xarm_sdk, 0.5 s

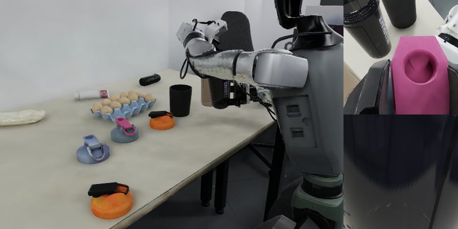R 329 -146 76, 84 53 -12, 54 -80 28, 69. L 302 -130 228, -24 -86 -46, -91 36 -19, 34. Camera -230 706 411, 63 -68 -37, -73 -68 0
right.set_servo_cartesian([329.2, -146.4, 75.8, 112.7, -72.6, 100.3])
right.set_gripper_position(710)
left.set_servo_cartesian([302.3, -130.1, 228.4, -157.1, -60.1, -131.8])
left.set_gripper_position(354)

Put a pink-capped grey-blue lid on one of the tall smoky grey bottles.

right.set_servo_cartesian([333.7, -148.9, 79.0, 111.1, -76.3, 94.6])
right.set_gripper_position(281)
left.set_servo_cartesian([313.9, -141.0, 231.0, -166.8, -60.5, -112.5])
left.set_gripper_position(0)
